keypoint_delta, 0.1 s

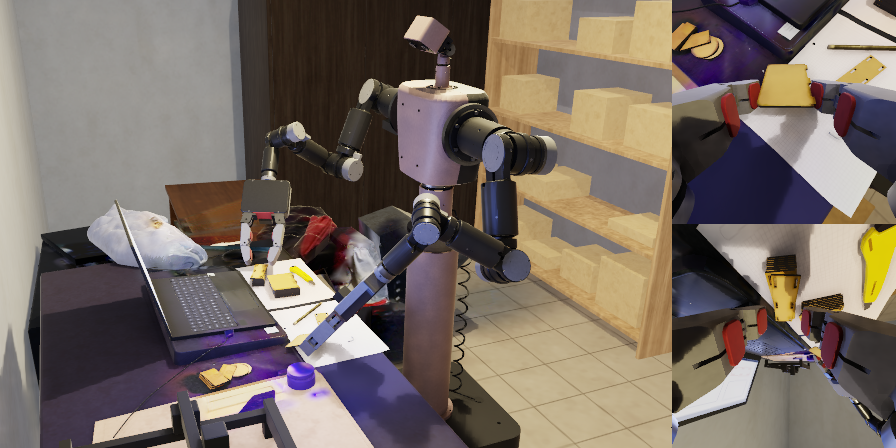R -227 798 1866, -6 71 -71, 100 -2 -10, 57. L -51 833 1457, -58 77 25, 45 6 89, 66. Camera 859, 0 34 94, 100 0 0

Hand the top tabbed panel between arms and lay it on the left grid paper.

R500500500504500499495500500 L500500500498500496502500504
